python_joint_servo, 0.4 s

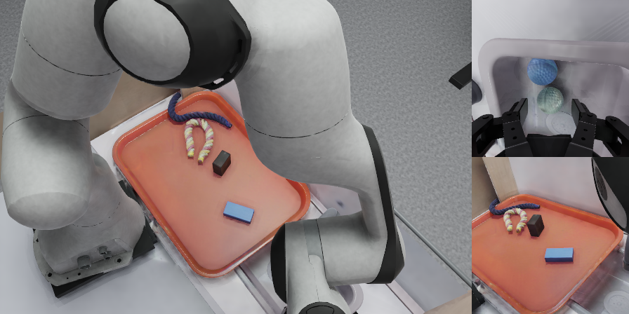R joints -16 30 -33 -140 74 141 -78, 293 -311 -7, 28 23 -93, -94 -12 -31, 55. Camera 74 -398 845, 25 43 -87, 87 -49 0
arm.servo_j([-0.276, 0.520, -0.574, -2.442, 1.297, 2.466, -1.364])
arm.gripper.move(0.055)

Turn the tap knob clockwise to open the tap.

arm.servo_j([-0.196, 0.318, -0.703, -2.505, 1.029, 2.444, -1.142])
arm.gripper.move(0.042)
